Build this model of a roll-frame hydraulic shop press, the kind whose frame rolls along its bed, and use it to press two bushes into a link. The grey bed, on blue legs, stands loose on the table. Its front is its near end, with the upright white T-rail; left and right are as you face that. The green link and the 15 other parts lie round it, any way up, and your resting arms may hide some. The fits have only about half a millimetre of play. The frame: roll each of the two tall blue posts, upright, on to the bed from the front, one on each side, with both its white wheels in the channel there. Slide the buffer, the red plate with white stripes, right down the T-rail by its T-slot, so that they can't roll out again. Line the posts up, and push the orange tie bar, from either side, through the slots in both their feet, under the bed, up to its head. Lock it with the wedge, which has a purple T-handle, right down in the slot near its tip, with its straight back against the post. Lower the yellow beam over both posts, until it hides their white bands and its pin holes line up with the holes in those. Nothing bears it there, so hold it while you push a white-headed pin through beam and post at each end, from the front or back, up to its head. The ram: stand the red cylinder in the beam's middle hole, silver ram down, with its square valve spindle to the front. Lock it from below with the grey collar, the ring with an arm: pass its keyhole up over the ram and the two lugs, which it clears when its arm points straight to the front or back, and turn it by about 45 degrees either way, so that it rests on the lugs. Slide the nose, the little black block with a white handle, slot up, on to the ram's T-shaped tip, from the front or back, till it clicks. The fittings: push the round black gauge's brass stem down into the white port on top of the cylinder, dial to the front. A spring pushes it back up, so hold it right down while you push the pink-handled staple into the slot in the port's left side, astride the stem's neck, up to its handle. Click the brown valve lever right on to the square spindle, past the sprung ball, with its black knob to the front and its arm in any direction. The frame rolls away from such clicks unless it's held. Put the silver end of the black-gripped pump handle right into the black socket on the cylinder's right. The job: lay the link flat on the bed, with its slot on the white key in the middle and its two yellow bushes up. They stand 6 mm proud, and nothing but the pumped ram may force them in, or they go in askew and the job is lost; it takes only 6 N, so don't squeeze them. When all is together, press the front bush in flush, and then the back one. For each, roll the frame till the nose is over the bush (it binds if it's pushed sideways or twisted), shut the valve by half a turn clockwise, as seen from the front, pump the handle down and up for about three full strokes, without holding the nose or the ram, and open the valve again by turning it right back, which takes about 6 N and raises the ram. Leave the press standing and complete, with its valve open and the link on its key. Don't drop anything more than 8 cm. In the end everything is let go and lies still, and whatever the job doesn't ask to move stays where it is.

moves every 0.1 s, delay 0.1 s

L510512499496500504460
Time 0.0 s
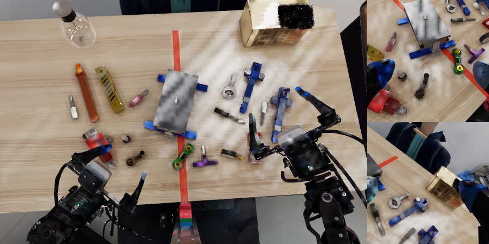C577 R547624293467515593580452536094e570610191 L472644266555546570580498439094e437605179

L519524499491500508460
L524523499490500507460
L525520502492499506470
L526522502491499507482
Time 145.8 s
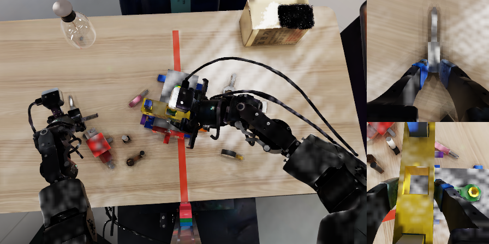C577 R493656294427565519525499597034e569606248 L422685302485585550596500529013e451623229

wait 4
L503484498499501501490
L505467495499502502490
L514455491500504505490
L523455483499506507490
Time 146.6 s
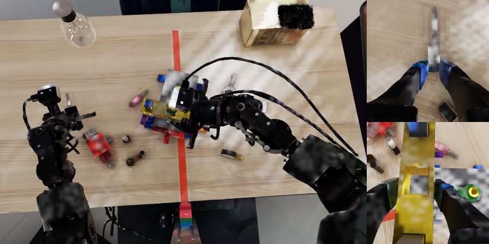C577 R493656294427565519525499597034e569606248 L423673300483585549596504527013e452624225

L532461476498508507490
L537464474498510506490
L536473476499509503490
L532480479500508502490
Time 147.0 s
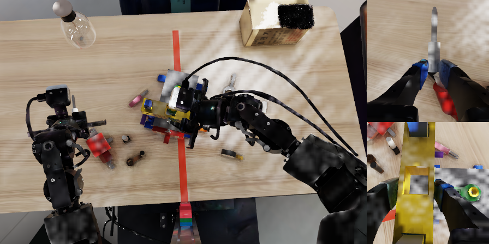C577 R493656294427565519525499597034e569606248 L436658292481585549598513515013e455626215

L529485479499507502490e497499481
L531487479499508500490e495498482
L530489479499509500490
L530491479499509500490
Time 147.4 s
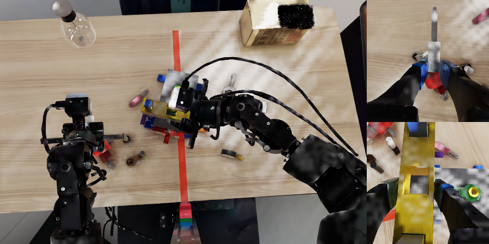C577 R493656294427565519525499597034e569606248 L447653286485585550599514505013e456626209

L533494479499510498490
L535497479499510496490
L534499479499510496490e495496483
L532502481499510495490e491495484
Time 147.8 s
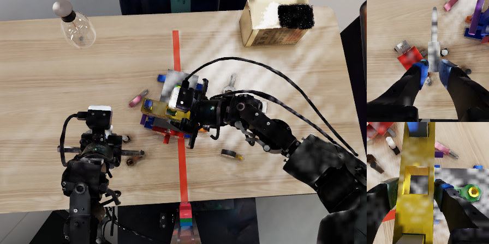C577 R493656294427565519525499597034e569606248 L460651279494586551599512493013e457626203

L526504484500510495490
L520504488500508495490
L516504489500506496490
L512503492500504498490
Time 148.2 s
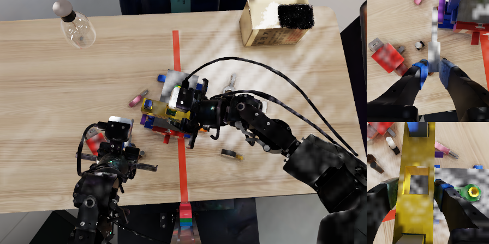C577 R493656294427565519525499597034e569606248 L470652274506586551598505481013e455624198

L510503496500504498490e493498499
L510502500500504497490e492499503
L507503502500503498490
L505502503
